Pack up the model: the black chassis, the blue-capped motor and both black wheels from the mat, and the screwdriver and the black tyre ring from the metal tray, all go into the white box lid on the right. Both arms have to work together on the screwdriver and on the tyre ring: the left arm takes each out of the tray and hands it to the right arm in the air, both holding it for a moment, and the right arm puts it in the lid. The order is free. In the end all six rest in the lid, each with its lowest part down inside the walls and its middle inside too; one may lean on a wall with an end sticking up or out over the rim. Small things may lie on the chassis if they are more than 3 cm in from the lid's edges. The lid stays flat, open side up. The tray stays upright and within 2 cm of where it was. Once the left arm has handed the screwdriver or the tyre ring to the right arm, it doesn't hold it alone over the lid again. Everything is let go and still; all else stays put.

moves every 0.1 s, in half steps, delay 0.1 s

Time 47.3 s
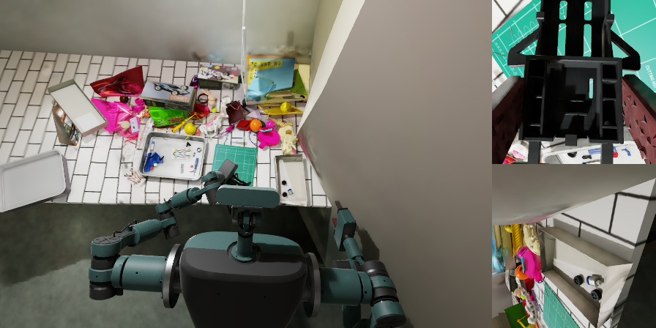C570 R597788306495559580514580442086e592770179 L488788338519594528444534424044e426771296

R350472590528440470500e523556579
R329466585534434462500e528560596
R316462574539432453500e529554606
R313464556543432447500e528546614
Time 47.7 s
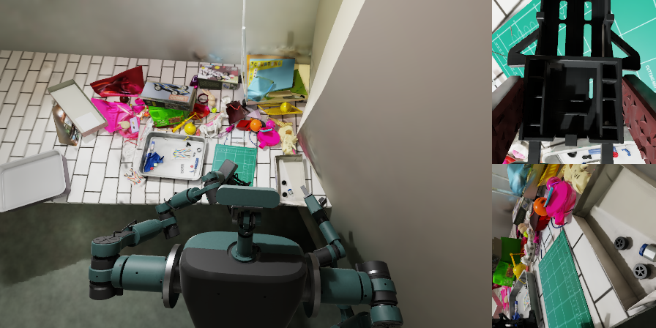C570 R566782321472546584552581473086e597780195 L488788338519594528444534424044e426771296

R312470540548430441500e530540622
R323478524550434439500e530528624
R340498511552438436500e528518624
R362512503552442434500e528506616
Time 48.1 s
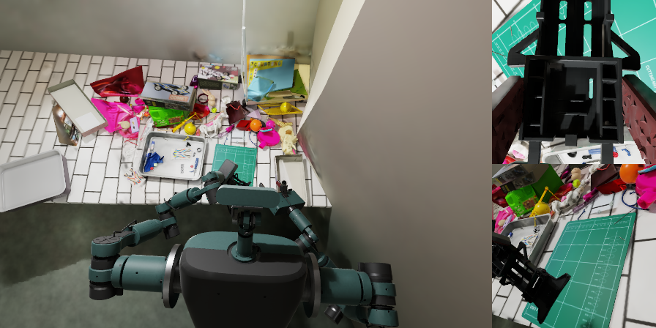C570 R527778329448535578582547534086e603787220 L488788338519594528444534424044e426771296

R388528497550448437500e523498611
R412534498546456443500e522492597
R436540500541464449500e517488581
R456538503535470458500e514486567
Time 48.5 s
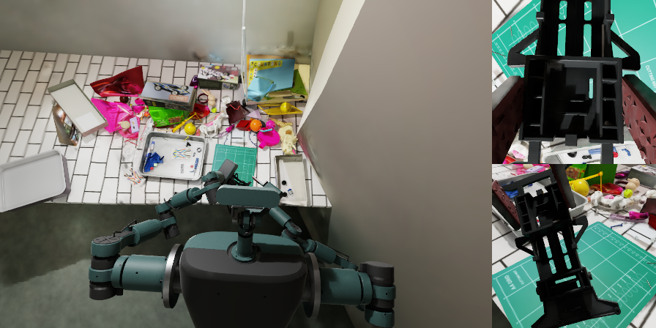C570 R504784328436535568570491570086e608787242 L488788338519594528444534424044e426771296

R472530504524480470500e511488547
R486518505513488483500e506492530
R496506500506496494500e503496512
hold
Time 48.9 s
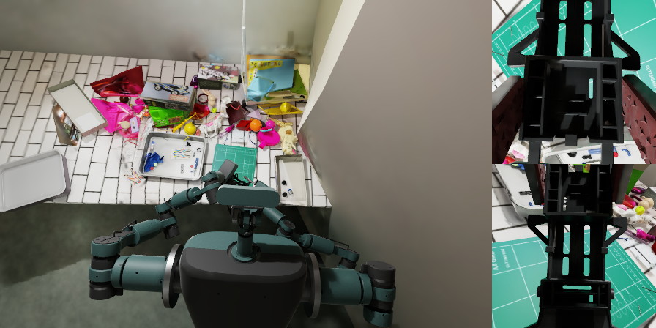C570 R499789329434537565556467576086e610785251 L488788338519594528444534424044e426771296

hold
hold
hold
R498504504500502500472
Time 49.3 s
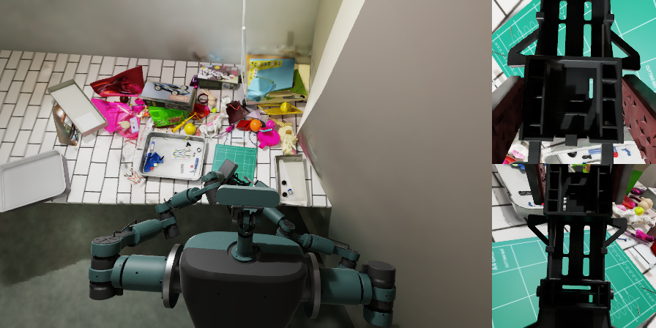C570 R499789329434537565556467576086e610785251 L488788338519594528444534424044e426771296

R498508506498502502472
R498508506498502502486e507496514
R498508506498502502500e507494516
R498504504
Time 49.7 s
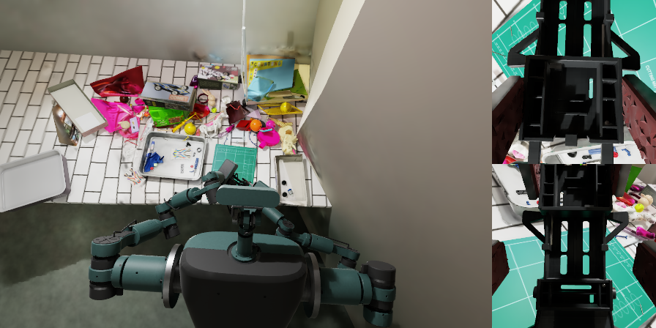C570 R498791330435537566558469575060e610785252 L488788338519594528444534424044e426771296

R498504504
R498504504
R498504504
R498504504
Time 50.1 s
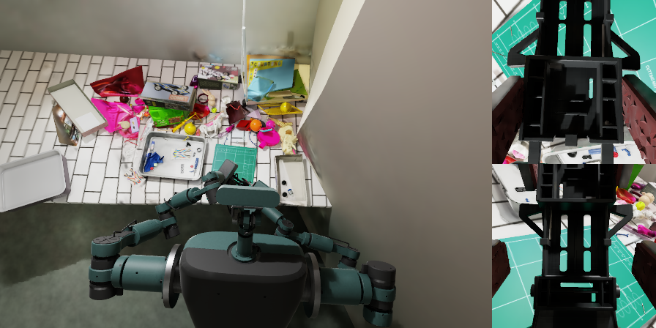C570 R498792331435538566558469575059e610784253 L488788338519594528444534424044e426771296

R496506504
R496504504
R498504504
R498504504
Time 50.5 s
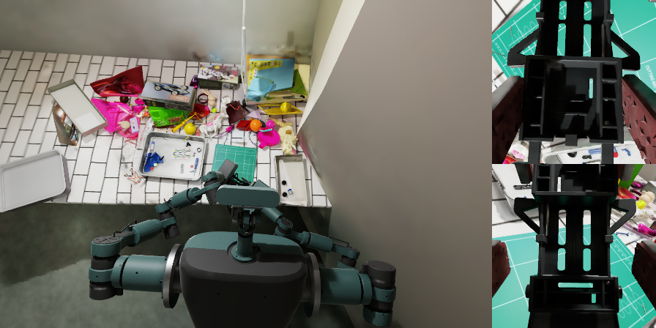C570 R498794332435538566558469575059e610784253 L488788338519594528444534424044e426771296

R498504504
R496504504
R498504504
R498502502
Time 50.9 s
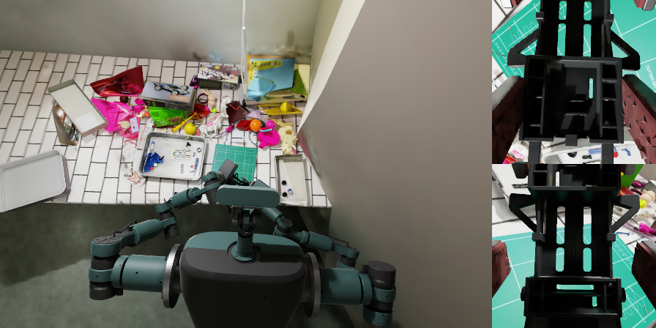C570 R498795332435538566558469575059e609784254 L488788338519594528444534424044e426771296

hold
hold
hold
hold
R500500500500502500460
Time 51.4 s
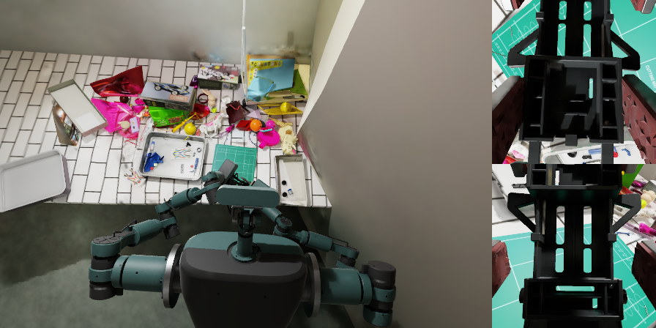C570 R498795333435538566558469575059e609784254 L488788338519594528444534424044e426771296

R500500500500502500460
R500500500500500500460
R500500500500500500460
R500502500500500500460
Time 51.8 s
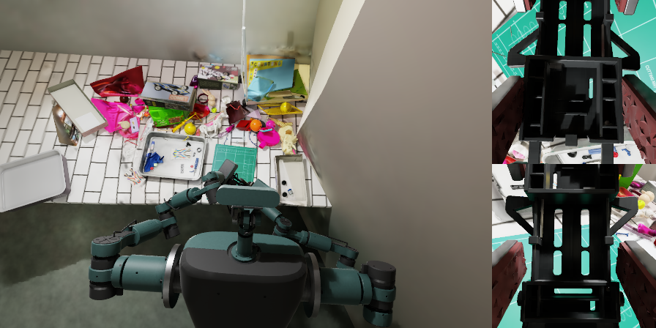C570 R497794333435537567559468575043e609784253 L488788337519594528444534424044e426771296

R500500500500500500460
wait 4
L500500500500500500519
L500500500500500500519
L500500500498500500515
